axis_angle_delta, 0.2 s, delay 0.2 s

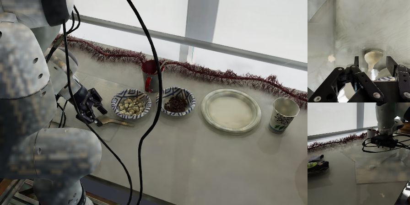R 351 82 24, 10 -57 -82, 98 20 -2, 56. Camera -268 -374 912, 63 25 -73, 37 -93 0

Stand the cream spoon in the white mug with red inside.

position: 0.1 0.2 -0.3; rotation: 0.38 -0.85 -0.36 0.3; gripper: 5.6
